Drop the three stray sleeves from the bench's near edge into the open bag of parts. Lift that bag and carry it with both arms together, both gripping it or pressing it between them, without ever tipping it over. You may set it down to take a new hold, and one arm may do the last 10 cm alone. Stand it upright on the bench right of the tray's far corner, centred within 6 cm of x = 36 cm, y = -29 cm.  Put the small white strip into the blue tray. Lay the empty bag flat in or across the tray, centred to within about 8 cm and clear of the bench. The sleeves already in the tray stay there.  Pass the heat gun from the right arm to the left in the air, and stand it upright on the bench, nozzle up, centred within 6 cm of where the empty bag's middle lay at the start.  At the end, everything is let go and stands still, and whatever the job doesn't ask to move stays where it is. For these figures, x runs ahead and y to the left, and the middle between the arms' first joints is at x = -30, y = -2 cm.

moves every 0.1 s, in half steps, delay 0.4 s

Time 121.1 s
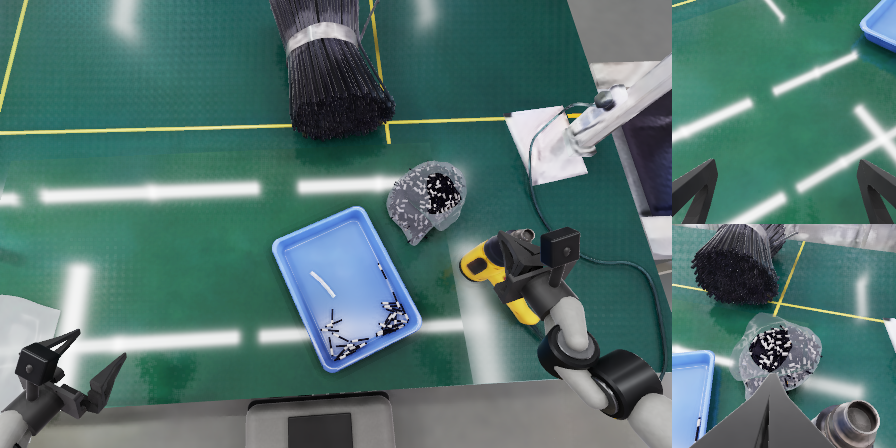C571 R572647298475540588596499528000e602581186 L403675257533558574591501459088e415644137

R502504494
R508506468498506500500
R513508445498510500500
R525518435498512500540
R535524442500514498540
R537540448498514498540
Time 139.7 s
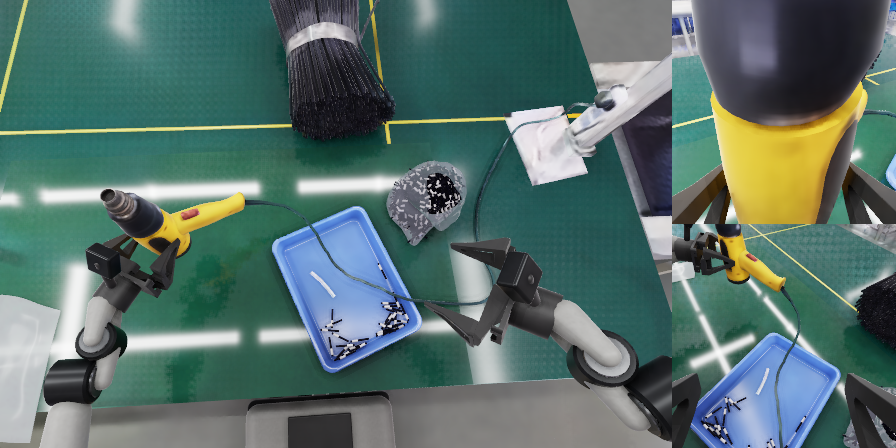C571 R537630277420541544548499588089e600569180 L422670305537518591593499462067e415648173

L422516506500480500490
L423512508502482502490
L421512508502482502490
L426514506502484502490
L432516505500484502490
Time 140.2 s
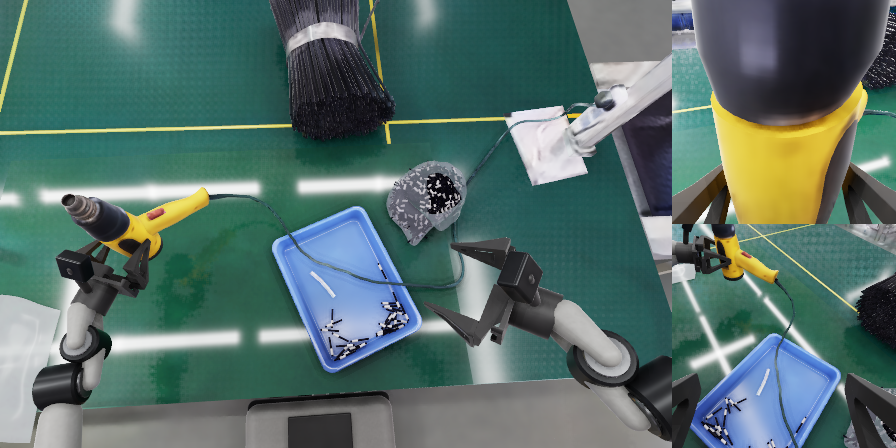C571 R537630277420541544548499588089e600569180 L406676305523518596597498477067e416649175

L454510504500490502490
L468510504
L470512504
L470516502
L476514501
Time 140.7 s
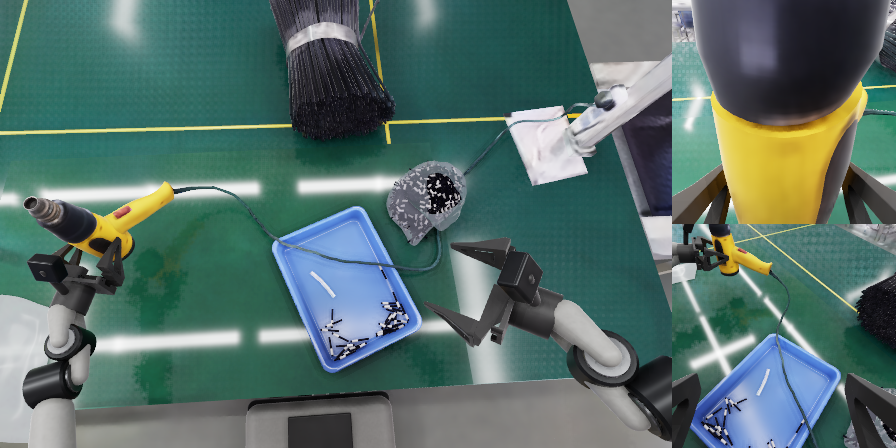C571 R537630277420541544548499588089e600569180 L392681306511517598599497489067e417648179

L480510501
L482506501
L482504501
L484504501
L484504501
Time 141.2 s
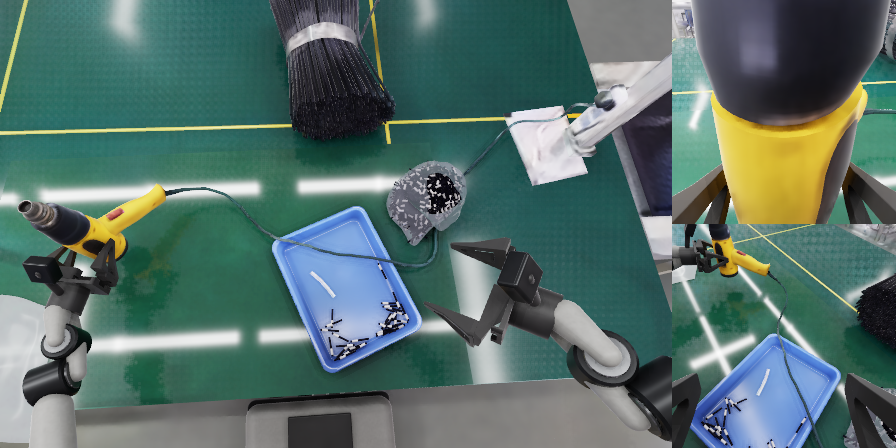C571 R537630277420541544548499588089e600569180 L387685307510517598599498490067e418648183

L482504501
L484502501
L488498499
L490494499
L490494499
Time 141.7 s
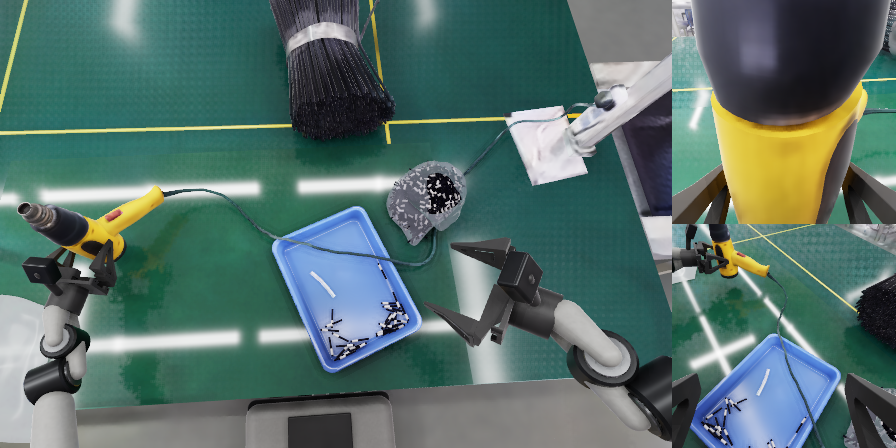C571 R537630277420541544548499588089e600569180 L385687307511517598599498490067e419647186

L490494499
L490494499
L490496499
L494496500
L496500500
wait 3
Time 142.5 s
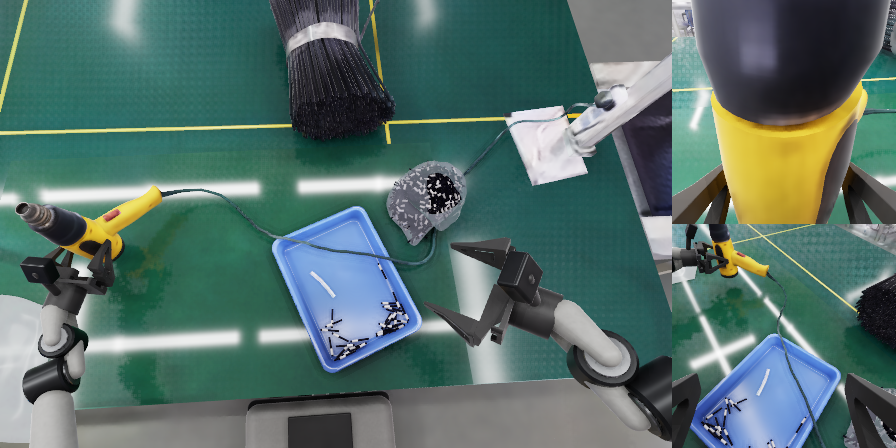C571 R537630277420541544548499588089e600569180 L384687307510516598599498490067e419646187

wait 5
L500510498
L502524496
L504532494
L510534495
L508520496
L508514500
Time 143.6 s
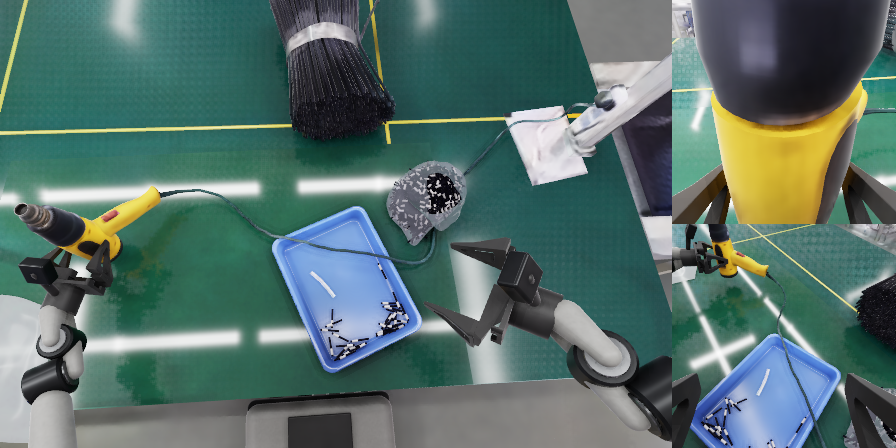C571 R537630277420541544548499588089e600569180 L383689307510516598600500490067e419646188

L506512500
L506516498
L506516496
L506512500
L506510502
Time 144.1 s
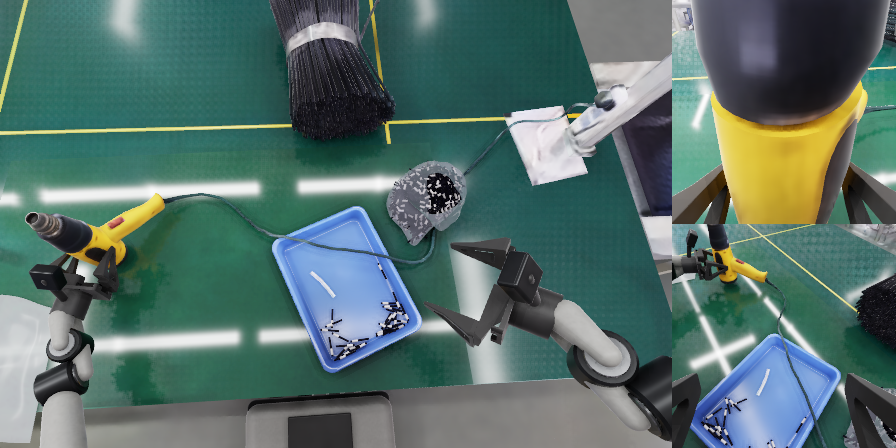C571 R537630277420541544548499588089e600569180 L383694305510516598600499490067e421646191

L504506502
L504506502
L504510502
L504510502
L506508500
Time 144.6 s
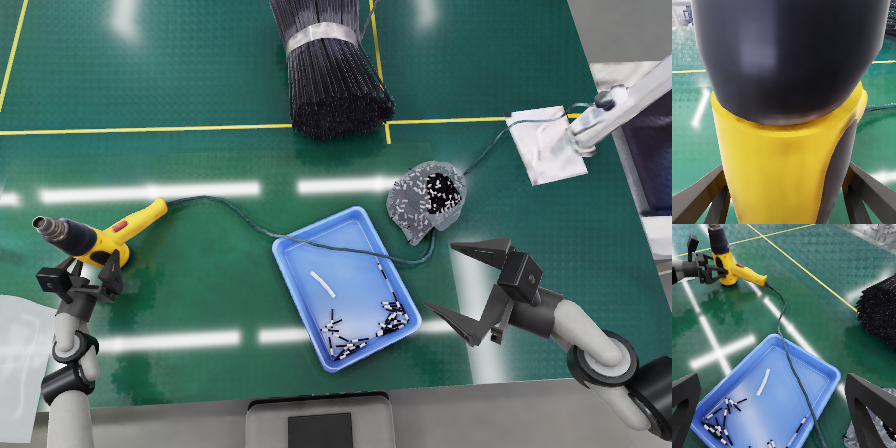C571 R537630277420541544548499588089e600569180 L384697305510517598600499490067e422645194

L506508498
L506510498
L506512496
L506510498
L506510498
